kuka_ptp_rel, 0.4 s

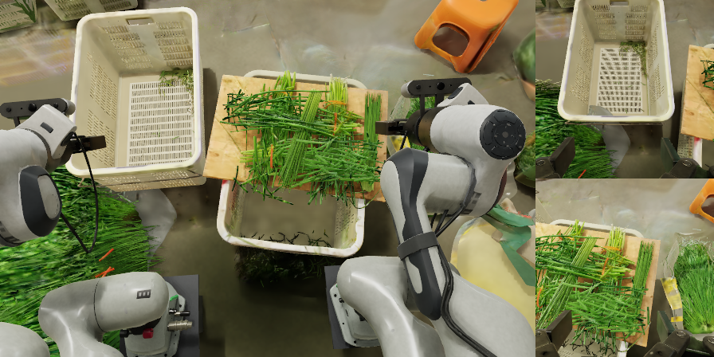R joints -6 -65 -7 -163 0 126 -11, 349 -362 740, 49 2 -87, 1 -100 -2, 88. L joints 6 -63 7 -162 1 126 8, 352 370 743, 49 -1 -87, 2 -100 3, 88. Camera -27 -32 1526, 32 -2 -95, -7 -100 0

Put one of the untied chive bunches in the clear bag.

R: PTP_REL {A1 5.72, A2 5.32, A3 -5.59, A4 2.73, A5 0.12, A6 -1.11, A7 -12.03}
